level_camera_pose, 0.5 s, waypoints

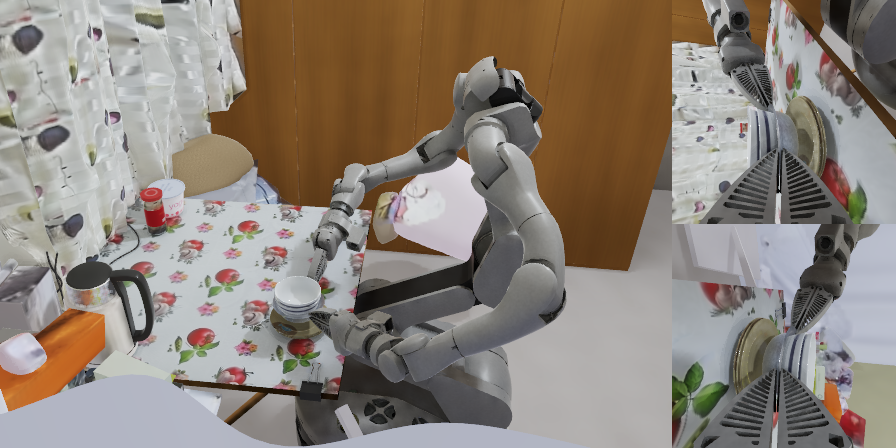R -69 1175 1432, -32 31 -90, -11 -95 -29, 3. L -53 1173 1310, -59 30 75, 18 95 -24, 2. Camera 1251, 0 56 83, 100 0 0
R483794608468531410489405471003 L487793578441530575518595476002

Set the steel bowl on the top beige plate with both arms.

R483798608468531410490405471000 L487798577442531575519595475000
